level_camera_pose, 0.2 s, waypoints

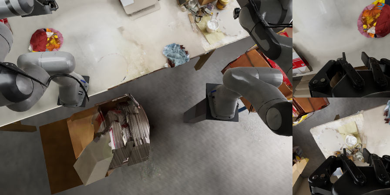R 486 824 611, 1 95 30, -100 4 -9, 46. L -517 860 680, 2 96 27, -99 5 -9, 45. Camera 1147, 0 98 22, 100 0 0
R621706403501595530400504491046 L371715420502596527401505491045

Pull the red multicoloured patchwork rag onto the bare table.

R614711405500596527401503490045 L366722420500597525401504487045
